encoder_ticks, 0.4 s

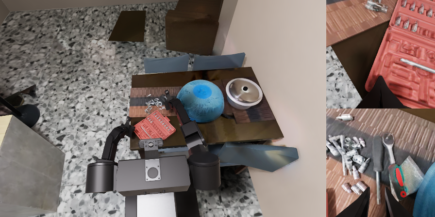R joints -38 6 21 -53 -17 10 50, 627 -107 49, 57 25 -78, 41 -91 0, 22. L joints 9 -17 -11 85 28 -27 -49, 447 154 31, 53 -50 -68, -58 -80 13, 0. Camera -176 -41 1226, 54 -2 -84, -7 -100 -2
1610,2114,2292,1448,1850,2166,2616,22,2153,1849,1927,3020,2367,1735,1489,0

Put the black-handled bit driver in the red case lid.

1573,2103,2307,1555,1857,2203,2547,23,2153,1850,1926,3017,2368,1736,1485,0
